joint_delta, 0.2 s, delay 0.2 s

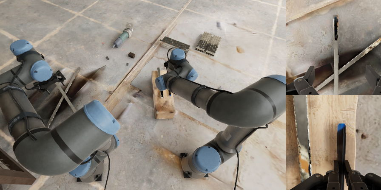R joints -63 -99 -115 -56 90 24, 500 -200 116, 1 0 -100, 3 -100 0, 12. L joints -47 -79 -109 -82 90 184, 391 487 271, 0 0 -100, -62 79 0, 83. Camera -115 11 1007, 53 -2 -85, -3 -100 1

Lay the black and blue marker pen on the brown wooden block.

R500500498502500500515
